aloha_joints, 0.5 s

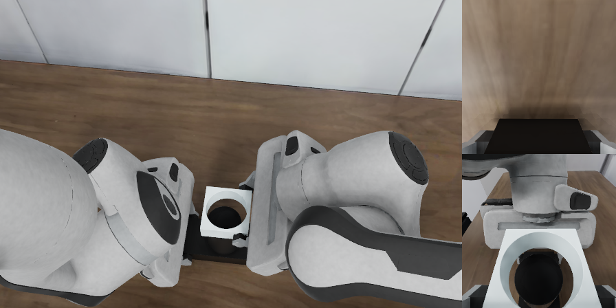R joints -78 46 90 -153 -15 160 -23, 404 -26 143, 0 66 -75, 100 0 0, 72. L joints -6 12 -18 -148 -61 158 -10, 400 67 21, -1 -42 -91, 100 1 -1, 66. Camera 100 -42 861, 49 6 -87, 12 -99 0
[-0.096, 0.215, -0.311, -2.574, -1.066, 2.757, -0.183, 0.84, -1.369, 0.799, 1.572, -2.675, -0.257, 2.794, -0.394, 0.92]

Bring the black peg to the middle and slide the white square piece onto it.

[-0.097, 0.226, -0.315, -2.570, -1.081, 2.765, -0.171, 0.70, -1.367, 0.798, 1.567, -2.690, -0.259, 2.813, -0.394, 0.77]
